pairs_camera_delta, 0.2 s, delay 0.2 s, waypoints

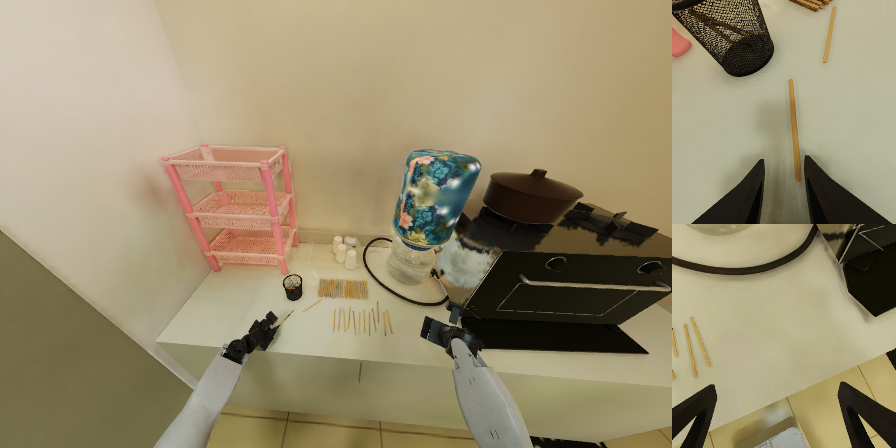R 360 373 646, 24 35 91, 89 29 -35, 89. L -266 438 817, 34 5 94, 77 56 -31, 30. Base. Camera 853, 2 -83 -56

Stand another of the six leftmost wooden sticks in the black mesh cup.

R: position x=+1 y=+1 z=+0 rotation rx=+0.3 ry=+0.0 rz=+0.4 | L: position x=+1 y=+7 z=+5 grip=+1 | base forward=+0 left=+0 turn_left=+0.0
